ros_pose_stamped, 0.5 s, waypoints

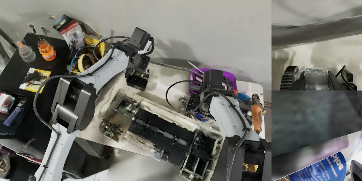R 429 -211 39, 28 -11 -95, -18 -98 6, 85. L 570 85 48, 48 -7 -88, -16 -99 -1, 25. Camera 57 -33 816, 44 12 -89, 25 -97 0
right_pose: {position: {x: 0.4288, y: -0.2115, z: 0.0387}, orientation: {x: 0.985, y: -0.087, z: 0.144, w: 0.043}}
right_gripper: {position: 0.0848}
left_pose: {position: {x: 0.5702, y: 0.0852, z: 0.0483}, orientation: {x: 0.965, y: -0.079, z: 0.248, w: 0.017}}
left_gripper: {position: 0.0246}

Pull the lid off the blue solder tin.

right_pose: {position: {x: 0.4284, y: -0.2114, z: 0.0385}, orientation: {x: 0.986, y: -0.086, z: 0.139, w: 0.045}}
right_gripper: {position: 0.0252}
left_pose: {position: {x: 0.5689, y: 0.0845, z: 0.0463}, orientation: {x: 0.965, y: -0.081, z: 0.248, w: 0.019}}
left_gripper: {position: 0.0376}
